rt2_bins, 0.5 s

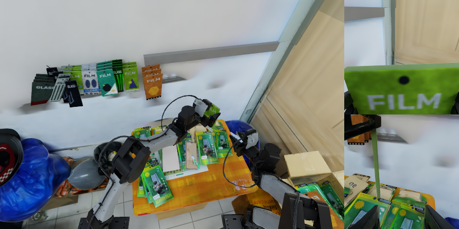R 348 -296 179, 91 38 -15, 39 -92 7, 45. L 466 -185 239, 58 -81 -3, -81 -58 6, 88. Camera -84 39 869, 63 -3 -77, -2 -100 2

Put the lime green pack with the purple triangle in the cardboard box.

0 138 135 127 136 128 137 136 124 115 127 128 130 121 41
